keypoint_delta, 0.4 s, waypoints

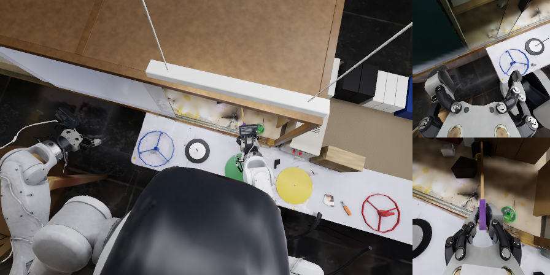R 168 964 210, -10 48 87, 99 0 11, 13. L -414 813 185, 48 60 64, 79 2 -61, 120. Camera 1027, 0 98 18, 100 0 0

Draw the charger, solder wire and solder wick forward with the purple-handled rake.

R500500450513500502487500498
